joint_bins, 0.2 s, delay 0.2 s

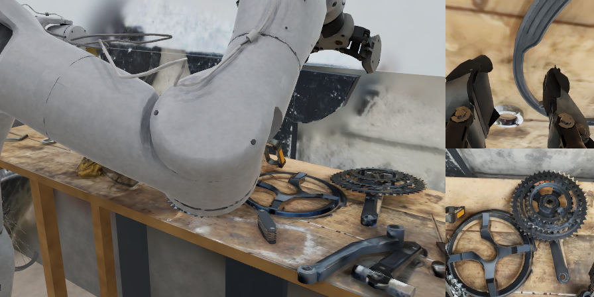R joints -28 -31 68 -101 -23 8 76, 555 -351 267, 77 19 -61, 26 -97 3, 120. L joints 20 -15 -21 -102 0 47 -81, 369 393 28, 0 0 -100, 38 -93 0, 38. Camera -110 -767 360, 64 70 -32, 74 -67 0

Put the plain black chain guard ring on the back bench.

128 128 128 128 128 128 128 255 129 127 128 130 127 127 130 81
